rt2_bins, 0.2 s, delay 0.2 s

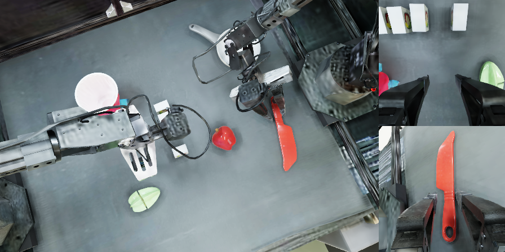R -20 -277 34, -83 -22 -52, 13 81 -57, 25. L 18 73 71, 0 1 -100, -100 3 0, 40. Camera -117 0 724, 22 -8 -97, -37 -93 0

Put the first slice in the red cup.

0 147 133 152 114 110 119 0 116 101 123 128 128 128 91
